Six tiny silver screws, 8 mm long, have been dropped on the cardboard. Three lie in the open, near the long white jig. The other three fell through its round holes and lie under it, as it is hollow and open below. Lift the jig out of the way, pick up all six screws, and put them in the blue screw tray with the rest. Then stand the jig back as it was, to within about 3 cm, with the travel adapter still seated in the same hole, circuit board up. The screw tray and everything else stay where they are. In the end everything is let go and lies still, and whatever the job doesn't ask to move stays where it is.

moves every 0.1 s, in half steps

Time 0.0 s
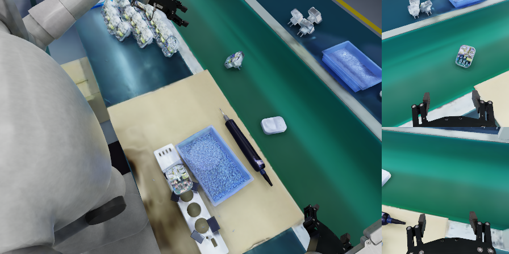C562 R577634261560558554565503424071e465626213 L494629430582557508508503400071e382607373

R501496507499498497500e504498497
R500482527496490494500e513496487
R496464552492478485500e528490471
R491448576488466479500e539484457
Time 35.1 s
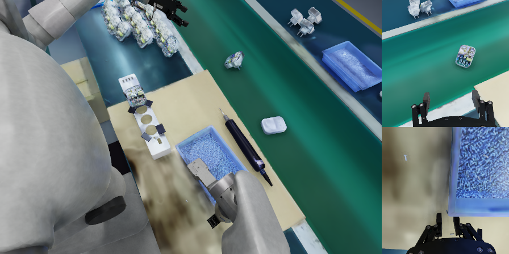C562 R520672266500600500580500560019e523569196 L494629430582557508508503400071e382607373

R497512501
R497512501
R499514502
R497516501
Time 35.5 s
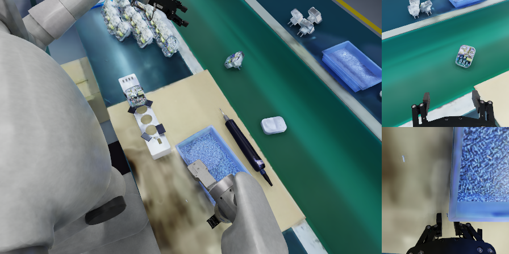C562 R520675266500600500580500560019e523570196 L494629430582557508508503400071e382607373

R497510501
R496504503
R496502503
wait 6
R502502501500500500495
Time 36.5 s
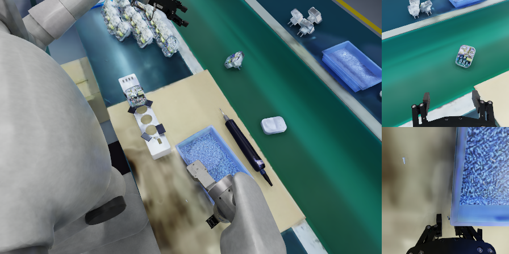C562 R520675267500600500580500560018e523571197 L494629430582557508508503400071e382607373

R504504502500500500495
R502504501500500500493
R500504500500500500495
hold
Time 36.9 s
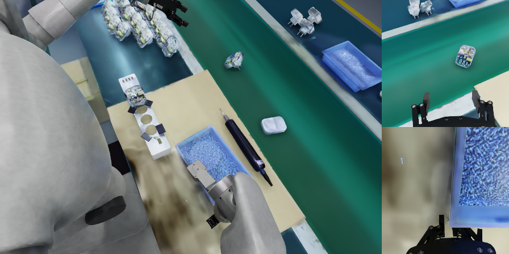C562 R520676267500600500580500560011e523571197 L494629430582557508508503400071e382607373

R500502500
R500502500500500500490
R500502500500500500491
hold
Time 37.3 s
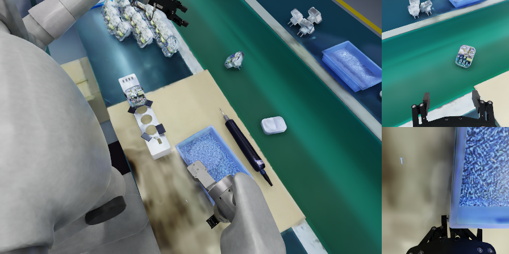C562 R520676267500600500580500560004e523571197 L494629430582557508508503400071e382607373

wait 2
R500488500
R500476500
R504438502
R506406501
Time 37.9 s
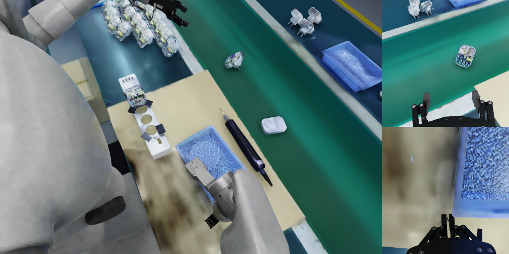C562 R519669266499600499580502560004e523568196 L494629430582557508508503400071e382607373

R512432504
R512474504
R504496500
hold
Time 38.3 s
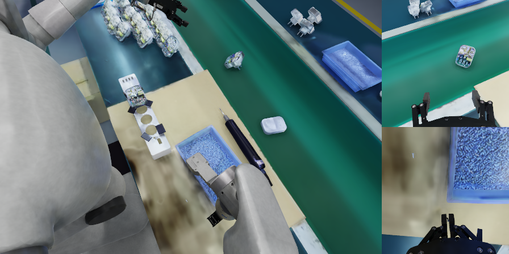C562 R520663267500600500580500560004e523566195 L494629430582557508508503400071e382607373

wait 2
R507498526500516500498
R513496555502528501498
R510504574502530501498
R508510573499530502498
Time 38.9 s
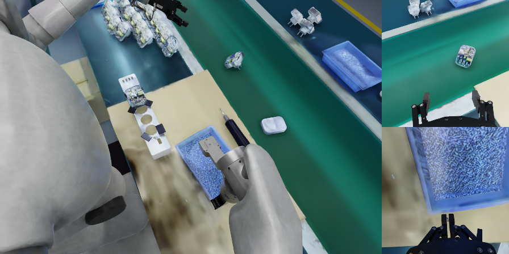C562 R523662277501600500590500543004e526569202 L494629430582557508508503400071e382607373

R500510549501518503498
R502510550502518501498
R505510556499526502498
R522500554498522495498e530450578
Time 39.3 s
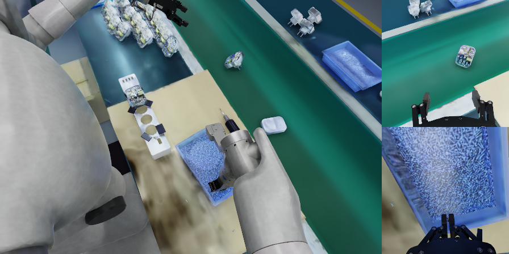C562 R523665288498600500596502526004e530569213 L494629430582557508508503400071e382607373

R523514538499510493498e519474561
R515530523
R502526510
R496510503499500502517
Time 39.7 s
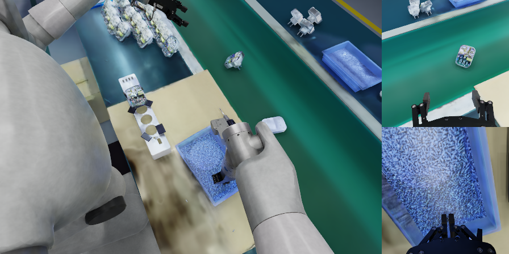C562 R525668291500600500596500526005e532567220 L494629430582557508508503400071e382607373

R497502501499500502517e506476514
R499470502500500500513e506454510
R507436504
R507452504
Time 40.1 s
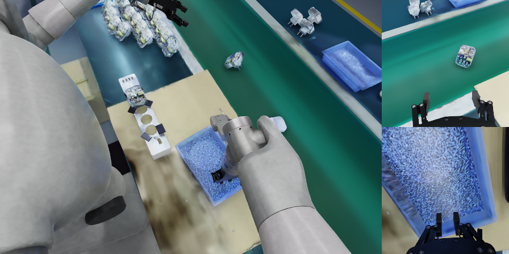C562 R525662291500600500596500527019e533561220 L494629430582557508508503400071e382607373

R506484501
hold
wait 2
R504494473500516500500
R508490448500532500500
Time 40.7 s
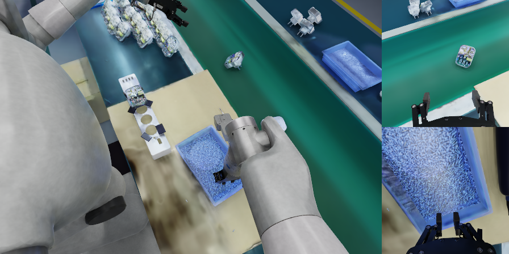C562 R526660288500600500598500519019e532560216 L494629430582557508508503400071e382607373

R505498436499540502500
R510504436500538500500e481496439
R510516436500538500500
R509524437500538500500
